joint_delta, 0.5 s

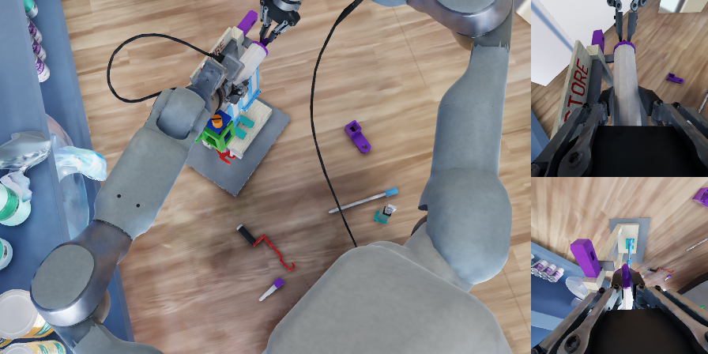R joints 37 35 -95 57 -144 -24 66, 556 -409 364, 8 41 -91, -97 -16 -16, 12. L joints -16 -89 71 -66 -66 30 12, 538 -306 365, 21 -66 -72, -98 -17 -14, 43. Camera 116 44 1433, 19 -20 -96, -72 -69 0

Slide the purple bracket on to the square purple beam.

R500499501503500496499511 L500500500500500500500457
